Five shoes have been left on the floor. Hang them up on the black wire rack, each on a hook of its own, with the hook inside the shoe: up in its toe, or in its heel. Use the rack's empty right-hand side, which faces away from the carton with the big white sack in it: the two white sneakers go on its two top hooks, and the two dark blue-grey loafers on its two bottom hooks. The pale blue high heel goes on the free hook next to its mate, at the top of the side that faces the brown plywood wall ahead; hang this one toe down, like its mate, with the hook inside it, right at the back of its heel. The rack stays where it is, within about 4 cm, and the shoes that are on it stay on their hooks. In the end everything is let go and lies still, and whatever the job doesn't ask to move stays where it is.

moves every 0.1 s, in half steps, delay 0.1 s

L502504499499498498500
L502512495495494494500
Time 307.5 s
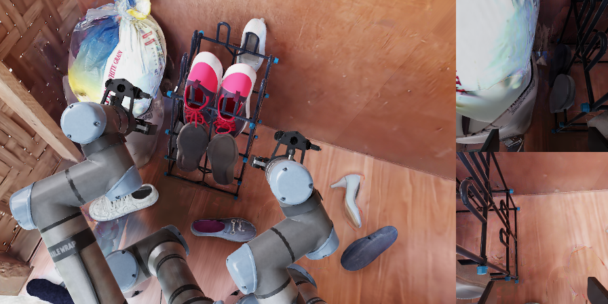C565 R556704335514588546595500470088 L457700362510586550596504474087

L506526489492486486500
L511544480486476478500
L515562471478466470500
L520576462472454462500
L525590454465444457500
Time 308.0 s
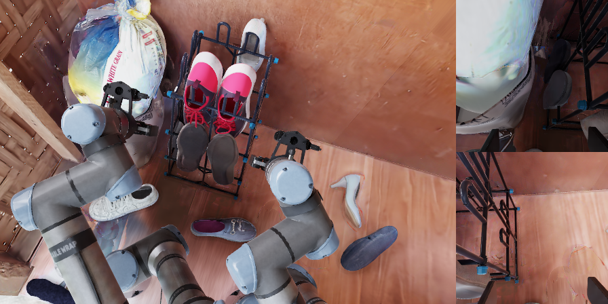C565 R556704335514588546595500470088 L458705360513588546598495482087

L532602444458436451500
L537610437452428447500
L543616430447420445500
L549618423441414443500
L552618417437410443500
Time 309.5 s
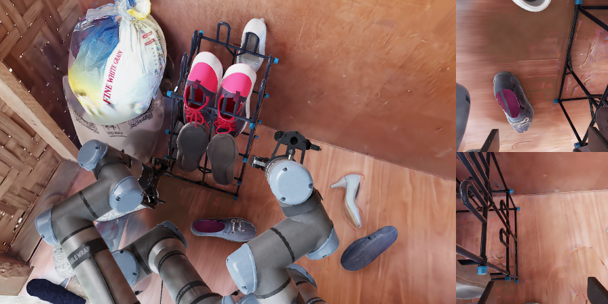C565 R556704335514588546595500470088 L480749326553585500519488597087

L536528458458460484500
L526520471469470490500
L518512481480482494500
L510508489489490496500
L506504495495494498500
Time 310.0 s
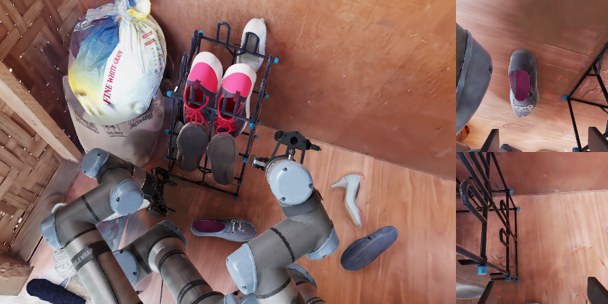C565 R556704335514588546595500470088 L485753320560580494499508600087

L504502498
hold
L502502499498500501500
L504508494495502504500
L506518489492508510500
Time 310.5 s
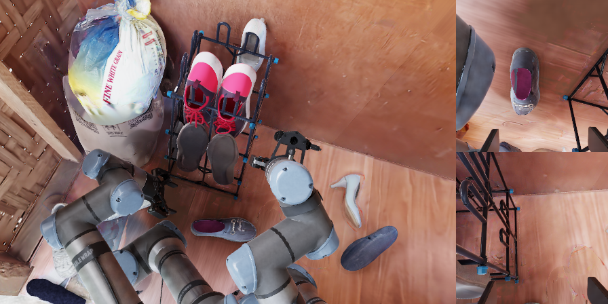C565 R556704335514588546595500470088 L486753320560580494498510599087

L510530482487512519500
L515542480484516527500
L521552478481518535500
L528560479482518543500
L537564481487518550500
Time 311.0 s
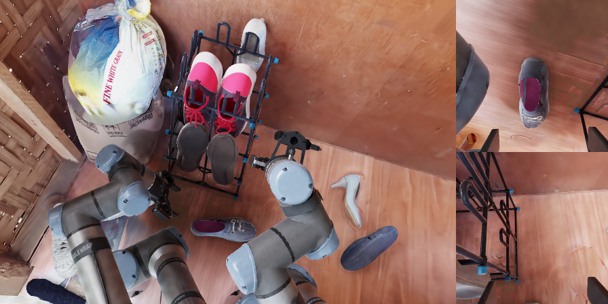C565 R556704335514588546595500470088 L488758317551585484502517599087

L548568485493518553500
L560568488501516555500
L574568489509514553500
L586564487516512550500
L597560482522508545500
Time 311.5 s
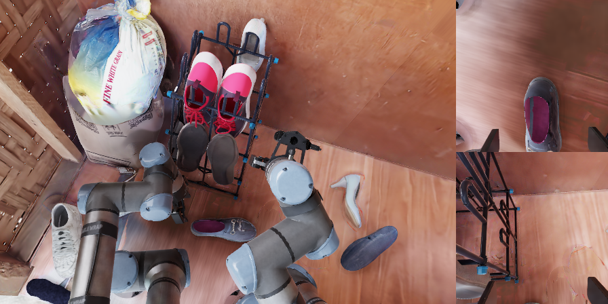C565 R556704335514588546595500470088 L495768315525594478505522597087

L604554477528506538500
L606546472531504530500
L603538466531504521500
L594532466529502515500
L580524468524502509500
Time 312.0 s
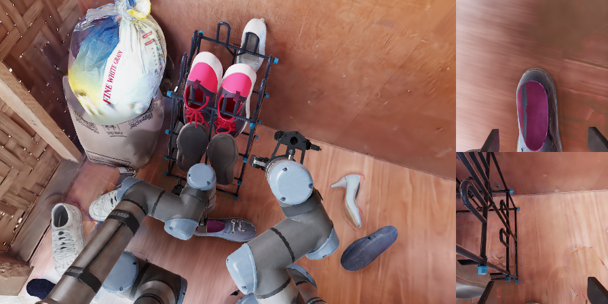C565 R556704335514588546595500470088 L510776312505599490505509599087

L560518473518502505500
L538510483512500503500
L522506490507500501500
L511502495
L505502498
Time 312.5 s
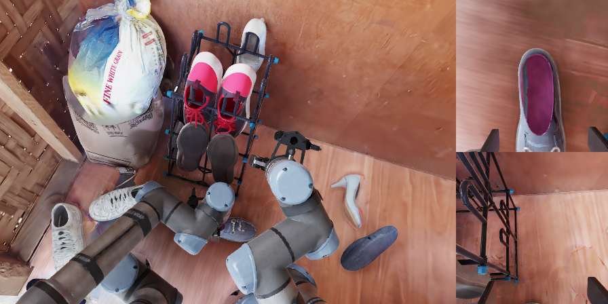C565 R556704335514588546595500470088 L519778308502600499505501600087

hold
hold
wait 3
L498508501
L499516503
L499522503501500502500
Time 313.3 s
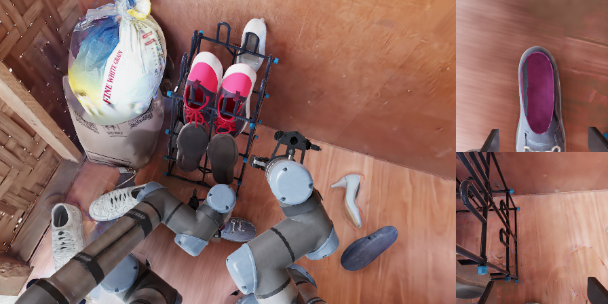C565 R556704335514588546595500470088 L519779308502600500506500600087

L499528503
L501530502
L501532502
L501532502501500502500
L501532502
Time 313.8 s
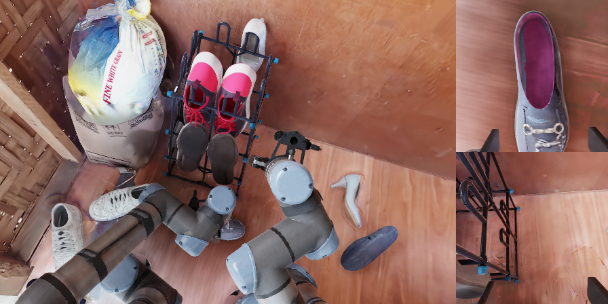C565 R556704335514588546595500470088 L519783308501600500506500600087

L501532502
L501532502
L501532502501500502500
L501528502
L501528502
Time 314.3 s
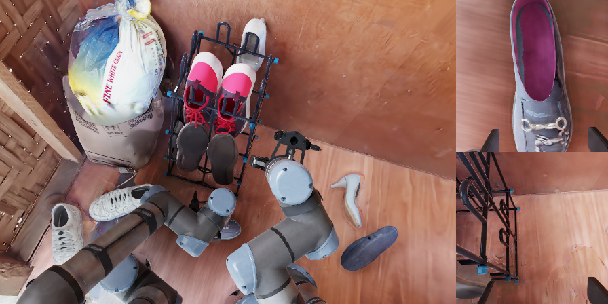C565 R556704335514588546595500470088 L519788308501600501506499600087

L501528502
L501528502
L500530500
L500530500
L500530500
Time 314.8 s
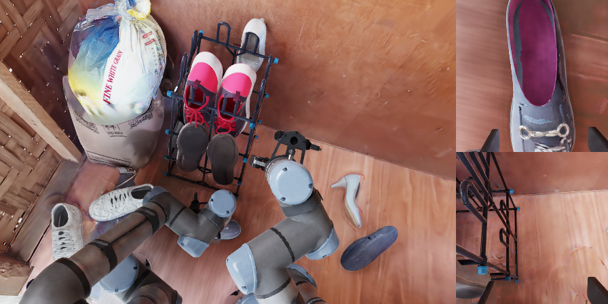C565 R556704335514588546595500470088 L520792309500600501506499600087

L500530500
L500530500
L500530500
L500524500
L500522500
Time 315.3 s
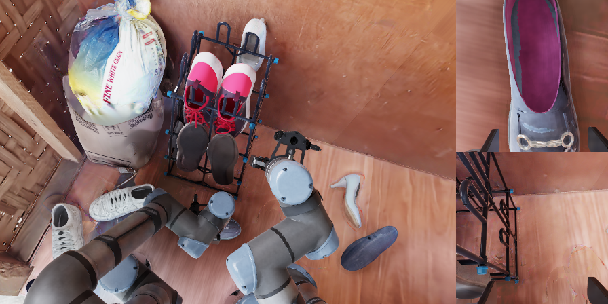C565 R556704335514588546595500470088 L520797309500600501506499600087

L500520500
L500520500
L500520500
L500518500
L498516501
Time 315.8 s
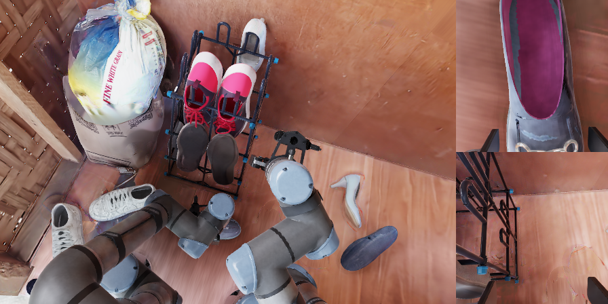C565 R556704335514588546595500470088 L520800309500600501506499600087

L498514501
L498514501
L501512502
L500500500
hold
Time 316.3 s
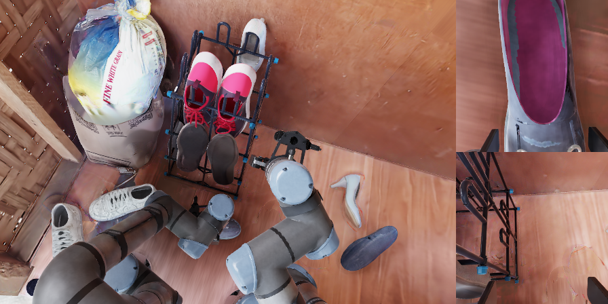C565 R556704335514588546595500470088 L519801309500600502506498600087

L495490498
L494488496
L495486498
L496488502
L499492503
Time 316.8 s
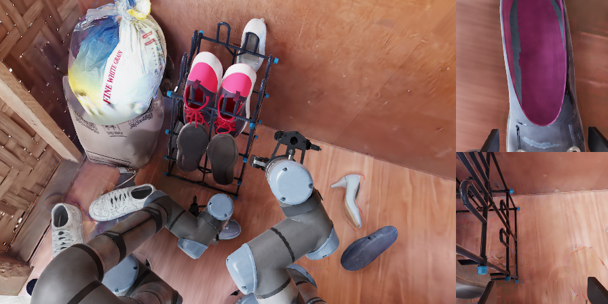C565 R556704335514588546595500470088 L519801308500600501506499600087

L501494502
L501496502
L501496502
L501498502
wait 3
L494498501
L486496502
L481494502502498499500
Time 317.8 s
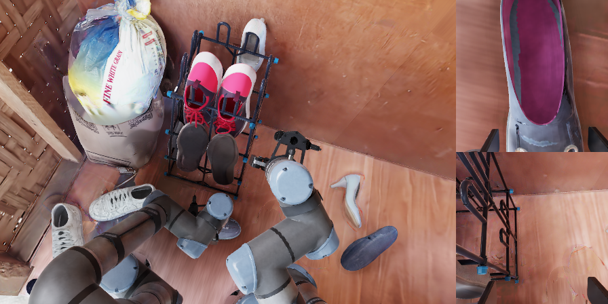C565 R556704335514588546595500470088 L518800309500600501506499600087

L473498499
L469500499
L469502499
L467504500501498502500
L467506500
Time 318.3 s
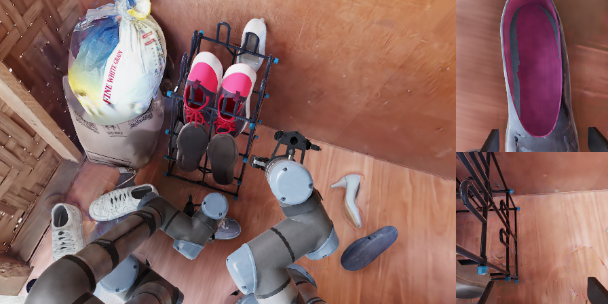C565 R556704335514588546595500470088 L515799309501600502505498600087

L469506499
L469506499501496502500
L469506499
L470506501
L473506499
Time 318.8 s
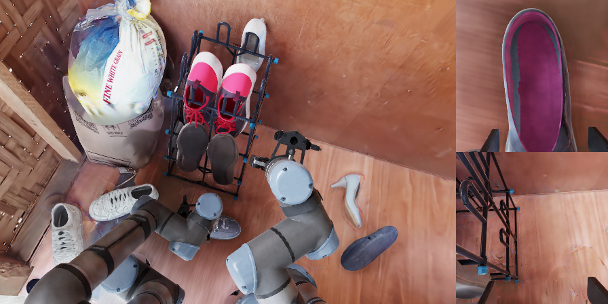C565 R556704335514588546595500470088 L511799310500600502503498600087

L478506499
L479508498
L479508498
L482510499500498500500
L482508499
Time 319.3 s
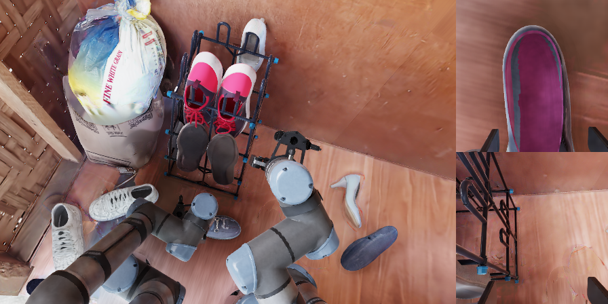C565 R556704335514588546595500470088 L507800310500600502503498600087

L487508499
L490508498
L492510497
L495510498
L495510498
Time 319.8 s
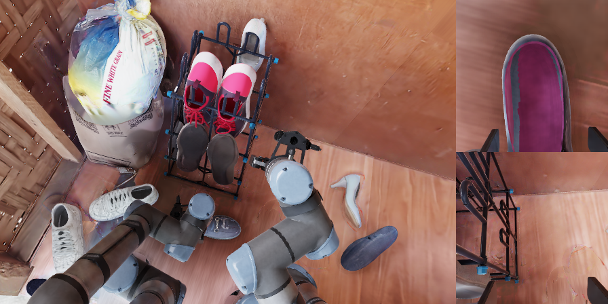C565 R556704335514588546595500470088 L506801310500600503502497600087

L495512498
L495512498
L495510498
L497510497
L497510497
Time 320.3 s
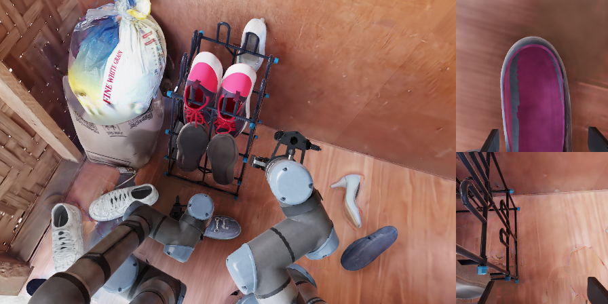C565 R556704335514588546595500470088 L505802310500600503502497600087

L498510496
L498510496
L498512496
L499512498
L499512498
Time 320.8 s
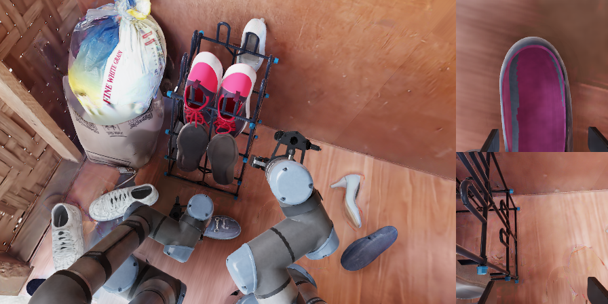C565 R556704335514588546595500470088 L505803310500600503502497600087

L499510498
L498508496
L498506496
L498504496
L498504496
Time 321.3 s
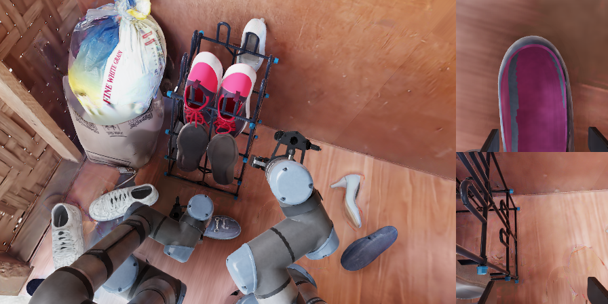C565 R556704335514588546595500470088 L505804310500600503502497600087

hold
hold
hold
hold
hold
L500500500502500499460
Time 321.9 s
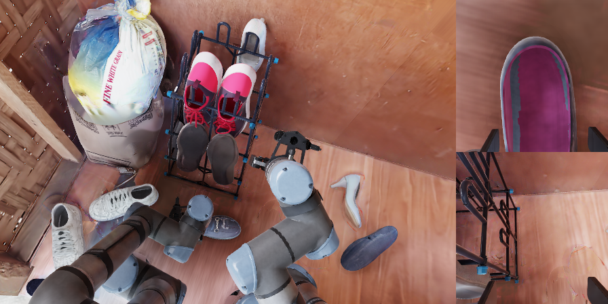C565 R556704335514588546595500470088 L505805310500600502502498600087

L499500498502500499460
L498502496502500499460
L498502496
L499502498500500500460
L499502498500500500460
